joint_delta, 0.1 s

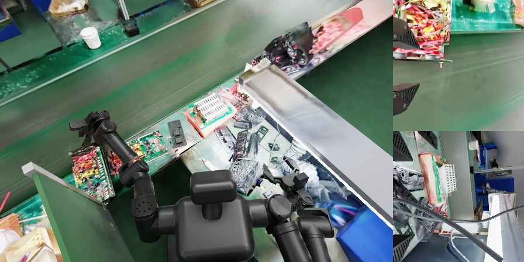R joints 88 -7 -53 -159 -52 -2 26, 265 -334 235, 93 27 -26, 27 -96 -4, 108. L joints -60 14 35 -58 32 21 88, 517 666 141, -12 60 -79, 93 35 13, 56. Camera -132 48 1278, 49 -2 -87, -9 -100 -2

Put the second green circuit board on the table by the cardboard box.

L501498503506503499497499
